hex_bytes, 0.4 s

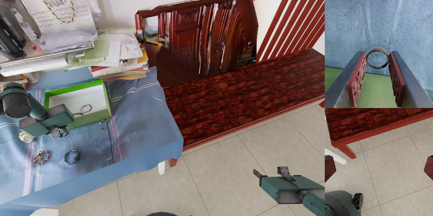R 408 623 143, -3 77 63, 100 2 2, 86. L -434 619 307, 0 100 1, -87 0 -50, 20. Base. Camera 653, 0 81 58, 100 0 0

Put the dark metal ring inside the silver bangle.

80080080080080080000090581180B7F28138EDFFF800800800
